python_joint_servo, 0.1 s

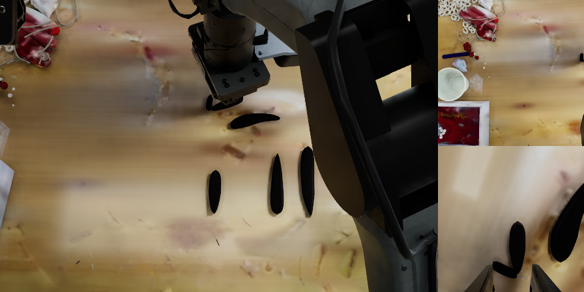R joints 27 123 93 -58 0 93, 373 7 40, 4 3 -100, -91 -40 -5, 25. L joints 12 77 99 -84 5 12, 276 225 321, 49 1 -87, -1 -100 -2, 98. Camera -17 0 693, 43 2 -90, 2 -100 -1
right.servo_j([0.463, 2.142, 1.629, -1.009, -0.001, 1.617])
right.gripper.move(0.025)
left.servo_j([0.211, 1.339, 1.727, -1.461, 0.094, 0.211])
left.gripper.move(0.098)

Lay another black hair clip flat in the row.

right.servo_j([0.462, 2.150, 1.627, -1.000, -0.002, 1.615])
right.gripper.move(0.026)
